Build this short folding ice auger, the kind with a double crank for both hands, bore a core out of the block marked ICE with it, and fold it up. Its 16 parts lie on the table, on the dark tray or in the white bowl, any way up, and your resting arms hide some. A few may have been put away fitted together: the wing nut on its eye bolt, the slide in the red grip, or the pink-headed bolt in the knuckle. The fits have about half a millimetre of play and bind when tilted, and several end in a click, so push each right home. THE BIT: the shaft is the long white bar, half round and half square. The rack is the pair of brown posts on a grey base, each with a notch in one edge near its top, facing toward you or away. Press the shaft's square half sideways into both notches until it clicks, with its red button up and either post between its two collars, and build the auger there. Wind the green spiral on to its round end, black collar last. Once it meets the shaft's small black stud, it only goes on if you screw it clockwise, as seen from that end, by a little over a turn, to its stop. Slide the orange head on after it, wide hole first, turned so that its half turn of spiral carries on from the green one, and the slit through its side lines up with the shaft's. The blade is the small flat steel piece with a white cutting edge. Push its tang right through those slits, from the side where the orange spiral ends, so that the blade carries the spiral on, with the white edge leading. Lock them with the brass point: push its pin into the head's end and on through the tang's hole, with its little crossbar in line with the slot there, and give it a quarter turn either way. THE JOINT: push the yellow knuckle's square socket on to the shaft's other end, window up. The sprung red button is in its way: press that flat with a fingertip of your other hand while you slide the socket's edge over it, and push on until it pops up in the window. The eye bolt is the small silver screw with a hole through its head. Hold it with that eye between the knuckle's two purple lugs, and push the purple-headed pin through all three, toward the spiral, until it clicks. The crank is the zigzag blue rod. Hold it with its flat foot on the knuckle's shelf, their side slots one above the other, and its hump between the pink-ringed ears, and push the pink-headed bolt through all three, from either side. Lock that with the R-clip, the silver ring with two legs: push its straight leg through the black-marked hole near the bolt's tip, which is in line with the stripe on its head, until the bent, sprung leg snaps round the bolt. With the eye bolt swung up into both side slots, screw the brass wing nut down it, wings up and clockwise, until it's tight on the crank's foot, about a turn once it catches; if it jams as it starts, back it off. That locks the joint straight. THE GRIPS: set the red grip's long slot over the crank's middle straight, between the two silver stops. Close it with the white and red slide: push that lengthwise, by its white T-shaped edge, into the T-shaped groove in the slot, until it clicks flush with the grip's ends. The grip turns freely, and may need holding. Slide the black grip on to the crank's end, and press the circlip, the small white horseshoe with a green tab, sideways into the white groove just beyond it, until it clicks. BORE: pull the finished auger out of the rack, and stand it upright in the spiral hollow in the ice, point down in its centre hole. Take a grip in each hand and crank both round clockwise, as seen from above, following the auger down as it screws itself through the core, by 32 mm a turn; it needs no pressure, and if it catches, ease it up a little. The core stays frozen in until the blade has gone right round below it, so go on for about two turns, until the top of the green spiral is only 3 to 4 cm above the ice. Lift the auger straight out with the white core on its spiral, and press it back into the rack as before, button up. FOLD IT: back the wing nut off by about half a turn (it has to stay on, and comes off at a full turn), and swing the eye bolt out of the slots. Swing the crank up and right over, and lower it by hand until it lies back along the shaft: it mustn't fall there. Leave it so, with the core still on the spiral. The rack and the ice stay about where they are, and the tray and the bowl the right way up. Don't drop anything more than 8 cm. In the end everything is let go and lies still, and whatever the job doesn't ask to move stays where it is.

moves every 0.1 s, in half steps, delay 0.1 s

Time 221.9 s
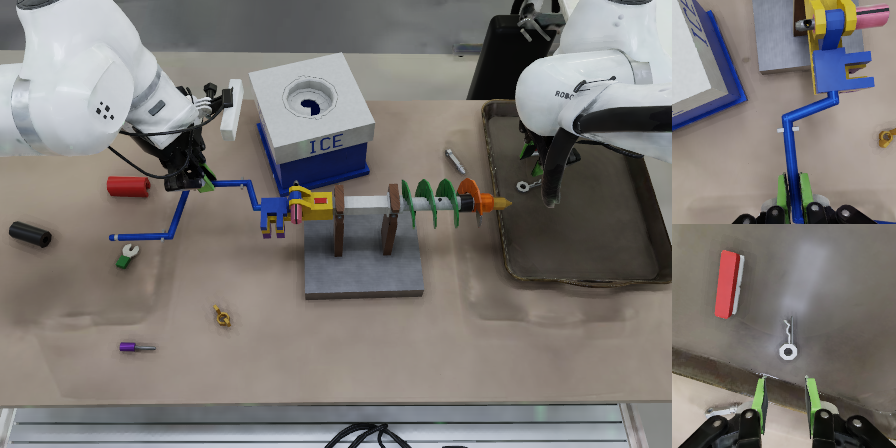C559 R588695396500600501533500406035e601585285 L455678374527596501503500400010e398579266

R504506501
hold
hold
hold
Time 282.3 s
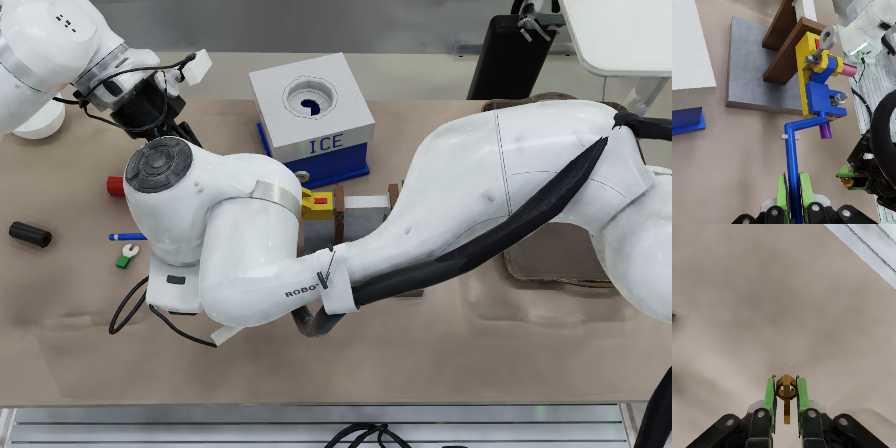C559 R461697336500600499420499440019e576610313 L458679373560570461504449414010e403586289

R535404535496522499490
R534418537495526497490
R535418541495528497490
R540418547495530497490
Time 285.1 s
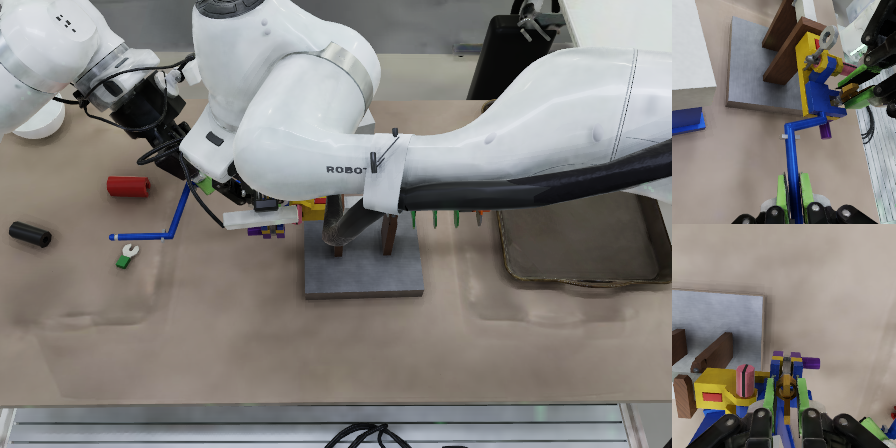C559 R481671357500600498401500488019e587597304 L458679373560570461504449414010e403586289

R499508504
R499504504
hold
hold
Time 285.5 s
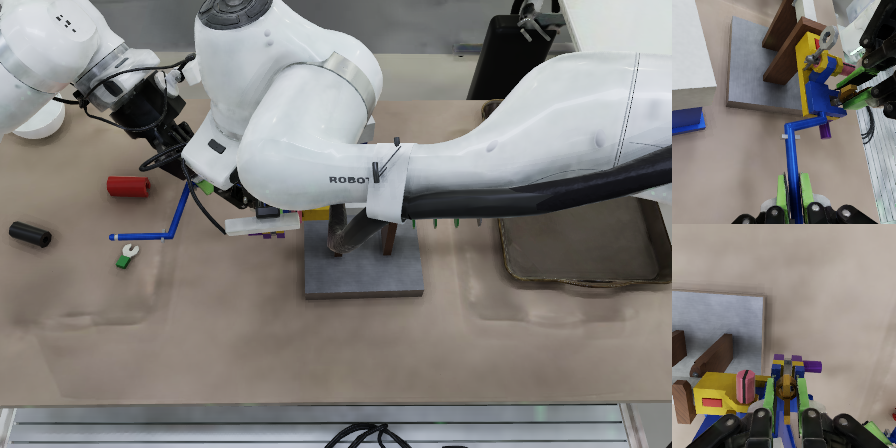C559 R481672357500600499401500489019e587596303 L458679373560570461504449414010e403586289

R500502502502538500490
R500502502502578500490
R498502500502588500490
R499502498502586500490
R498502500502586500490
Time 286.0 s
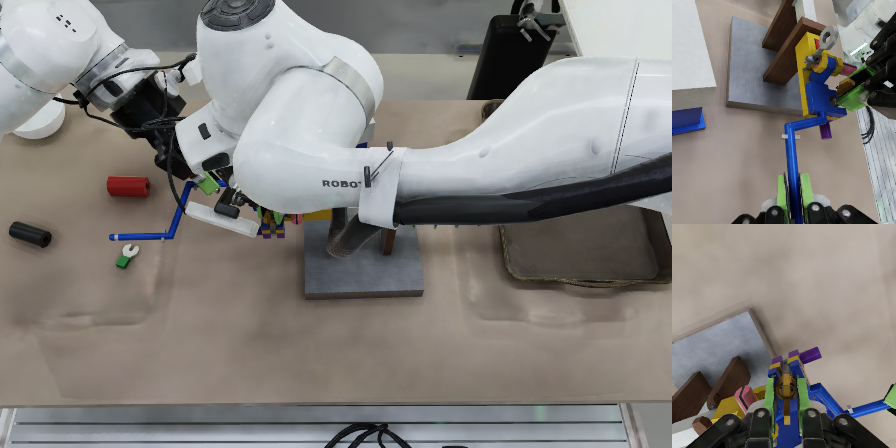C559 R481673357500600500413500550019e585594299 L458679373560570461504449414010e403586289

R500502500500586500490
R498502500500586500490
R498502500501586502490
R498502500502586500490
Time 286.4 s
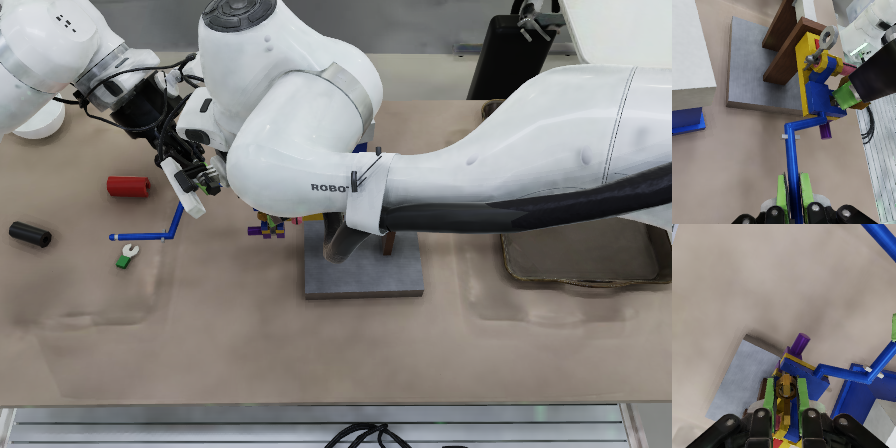C559 R481673357500600500456500590019e583592295 L458679373560570461504449414010e403586289

R499500498502586500490
R498500500500586500490
R498500500500586502490
R498502500501586502490
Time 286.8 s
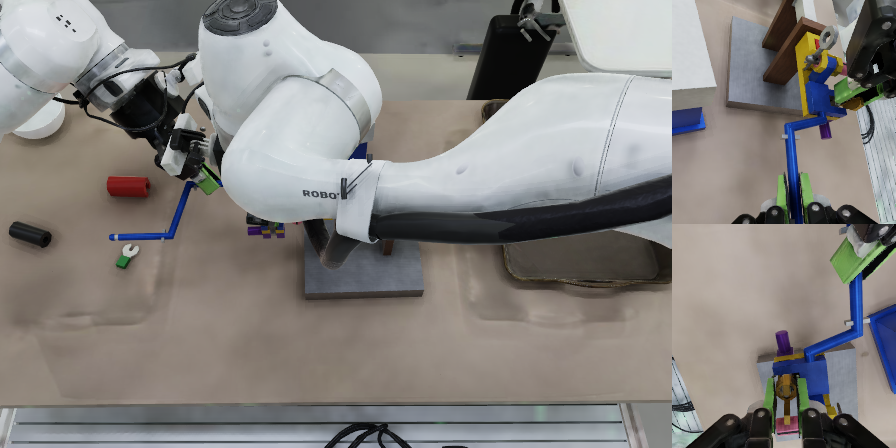C559 R481673357500600501521499598019e581591292 L458679373560570461504449414010e403586289

R498502500502586500490
R499502498502586500490
R498500500500586500490
R498500500500586500490
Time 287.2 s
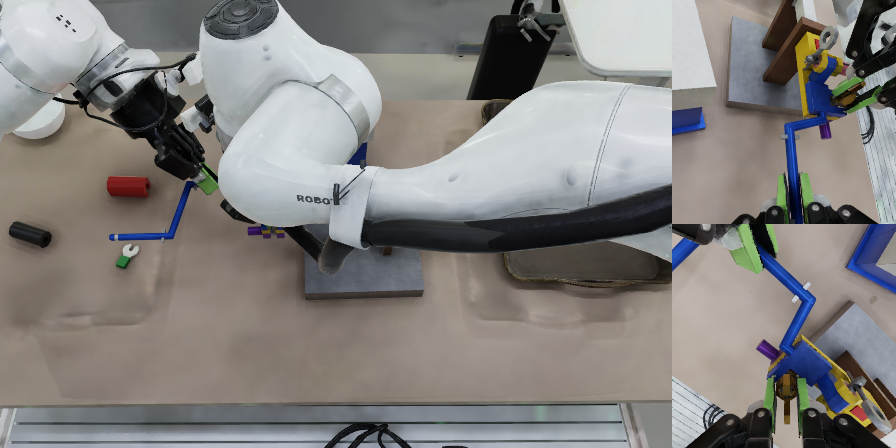C559 R481673357500600501582499557019e580590289 L458679373560570461504449414010e403586289

R499500498500586500490
R499500498502586500490
R498500500502586500490
R498502500502586500490
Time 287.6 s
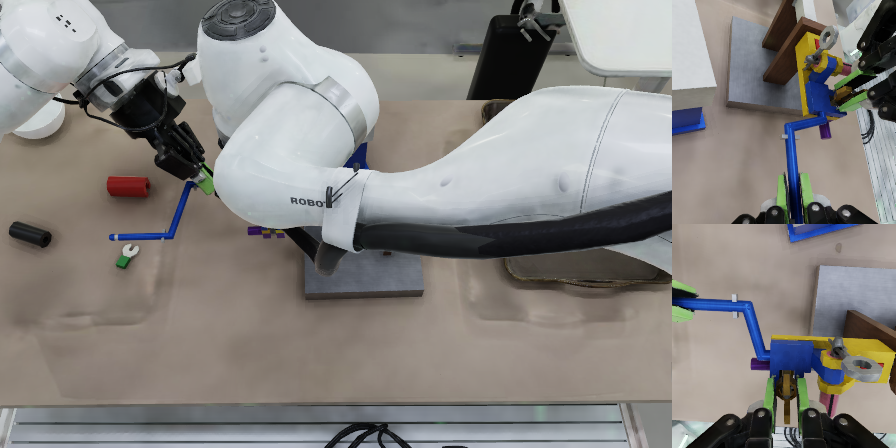C559 R481674357501600501600499501019e578589288 L458679373560570461504449414010e403586289

R498502500500586502490
R498500500500586502490
R498500500502586500490
R498500500502586499490
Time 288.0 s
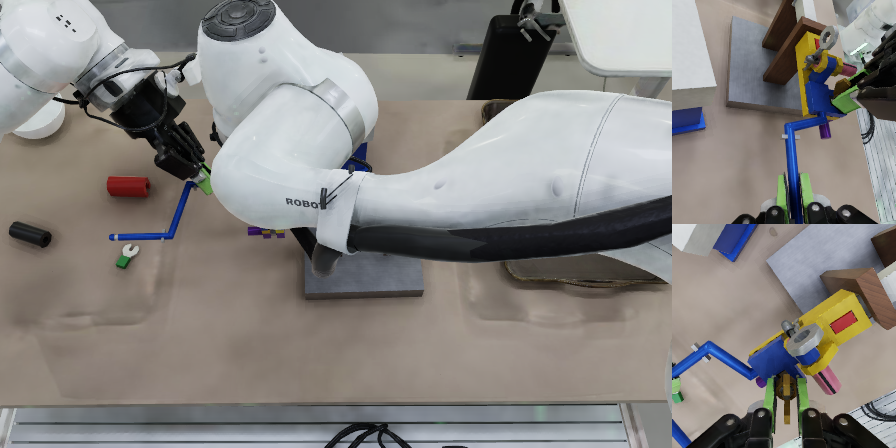C559 R481674357501600501579500439019e577589286 L458679373560570461504449414010e403586289

R500500500500586500490
R500500502500586500490
R500500500500586500490
R499500498500546500490
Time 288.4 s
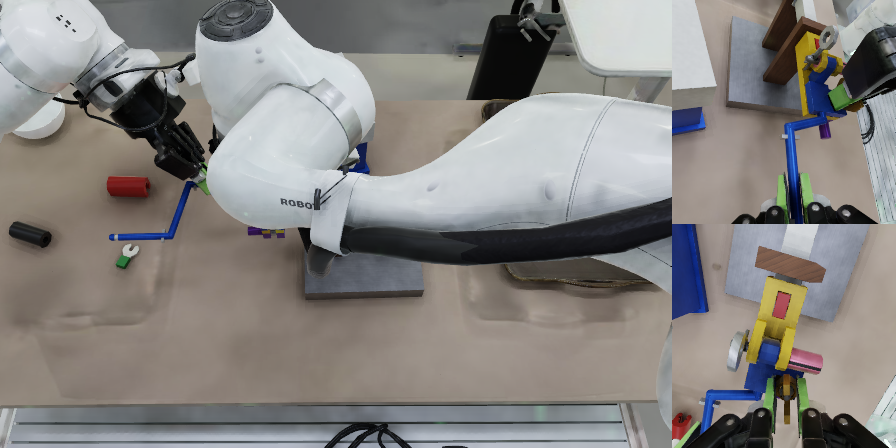C559 R481674357501600500515500401019e576589286 L458679373560570461504449414010e403586289

R499500498500508500490
hold
hold
hold
R500498500500500500514
